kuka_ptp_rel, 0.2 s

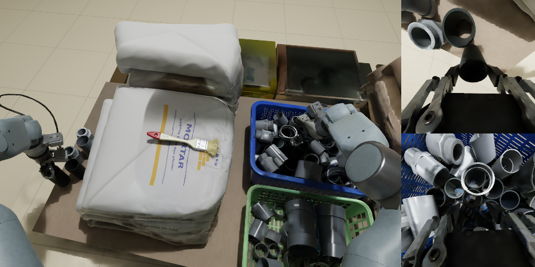R joints -146 -70 44 39 114 -25 -41, 696 -334 133, 24 16 -96, 57 -82 0, 62. L joints 130 46 -21 -62 -68 2 44, 412 644 119, -8 16 -98, -87 -49 -1, 58. Camera 110 -5 1036, 53 8 -84, 14 -99 0

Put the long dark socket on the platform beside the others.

R: PTP_REL {A1 -1.73, A2 -0.45, A3 0.23, A4 -1.87, A5 0.17, A6 0.09, A7 -0.31}
R: GRIP(60.8)
L: PTP_REL {A1 2.39, A2 -0.04, A3 -1.09, A4 1.09, A5 -0.47, A6 -0.16, A7 -0.62}
L: GRIP(16.5)
